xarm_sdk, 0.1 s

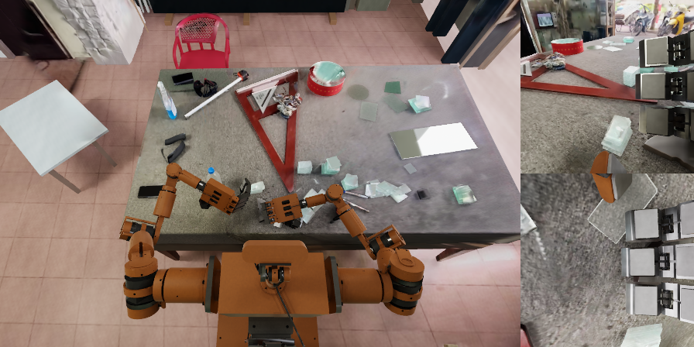R 379 -60 12, 25 -14 -96, -61 -79 -4, 25, tips -134 -58 126, -125 -86 121, -102 -114 123, -80 -139 110. L 473 175 162, 85 -15 -51, 5 -93 36, 44, tips -133 60 129, -139 111 126, -114 137 127, -89 161 115. Camera -110 28 1374, 49 1 -87, 0 -100 -1
right.set_servo_cartesian([378.6, -60.2, 12.4, -177.4, -16.5, -38.4])
right.set_gripper_position(190)
right.move_thumb(-133.9, -58.5, 125.7)
right.move_index(-124.7, -86.2, 121.4)
right.move_middle(-102.3, -114.1, 122.5)
right.move_ring(-80.3, -139.0, 109.9)
left.set_servo_cartesian([473.1, 175.4, 162.3, 144.2, -51.4, 32.6])
left.set_gripper_position(310)
left.move_thumb(-132.6, 59.6, 129.1)
left.move_index(-139.2, 111.3, 126.1)
left.move_middle(-113.8, 137.1, 126.8)
left.move_ring(-89.2, 161.2, 115.3)

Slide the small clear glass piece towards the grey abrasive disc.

right.set_servo_cartesian([373.4, -59.2, 12.4, -177.4, -16.5, -37.0])
right.set_gripper_position(186)
right.move_thumb(-134.0, -58.3, 125.8)
right.move_index(-124.4, -86.1, 122.1)
right.move_middle(-102.8, -114.5, 122.6)
right.move_ring(-80.5, -139.1, 109.9)
left.set_servo_cartesian([473.1, 175.4, 162.1, 144.2, -51.5, 32.6])
left.set_gripper_position(302)
left.move_thumb(-132.0, 58.8, 130.0)
left.move_index(-139.3, 111.3, 126.0)
left.move_middle(-113.9, 137.2, 126.8)
left.move_ring(-89.3, 161.4, 115.3)
